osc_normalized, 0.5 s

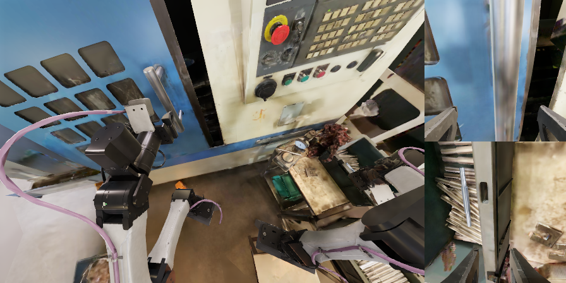R 338 -452 195, 19 -25 -95, -58 75 -31, 25. L 218 289 578, 90 34 -27, 36 -93 1, 65. Camera 57 0 894, 35 29 -89, 34 -93 -17

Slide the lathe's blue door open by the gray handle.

[0.000, 0.000, 0.000, 0.000, 0.000, 0.000, 0.43, 0.255, 0.018, -0.108, 0.024, 0.015, 0.110, -0.12]
